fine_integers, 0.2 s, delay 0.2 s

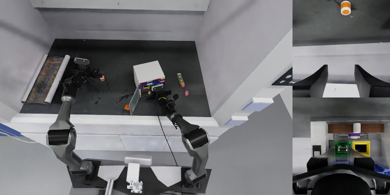R 495 -69 72, 87 31 -38, -33 94 1, 26. L 522 309 202, 84 -11 -53, 12 99 0, 46. Camera -86 -37 940, 51 2 -86, 6 -100 1
49543,-6947,7167,-3246,19458,2304,2555,52211,30897,20169,1314,21270,-772,4584

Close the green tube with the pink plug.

45588,-11007,6422,-2633,19950,2004,2536,52209,30895,20166,1304,21273,-779,4607
